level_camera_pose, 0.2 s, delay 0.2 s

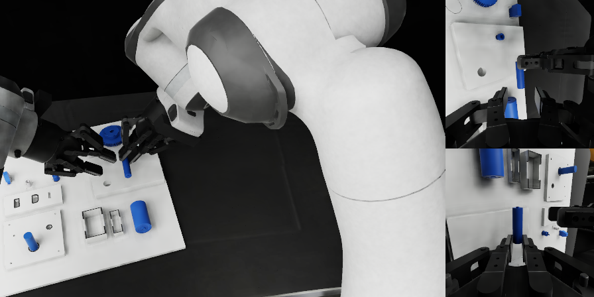R -194 776 687, -65 74 -18, -71 -67 -20, 13. L -239 743 635, 69 70 19, 69 -72 12, 38. Camera 858, 0 74 67, 100 0 0
R451694422435574482429433480013 L440686409569570519569428512038

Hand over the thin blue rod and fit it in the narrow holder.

R450693423432571481432429481000 L442688412568571519568429519038
